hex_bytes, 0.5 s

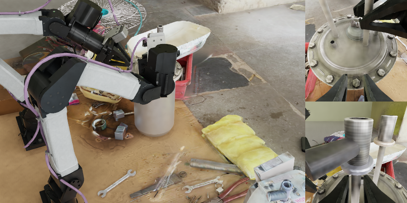R -7 561 1034, -19 5 98, 98 -4 19, 17. L -82 594 1058, 84 54 -6, -10 4 -99, 19. Camera 859, 0 58 82, 100 0 0

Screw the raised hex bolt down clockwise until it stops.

800800800800800800FFF7D281D7DAB6A7AB5D0C67
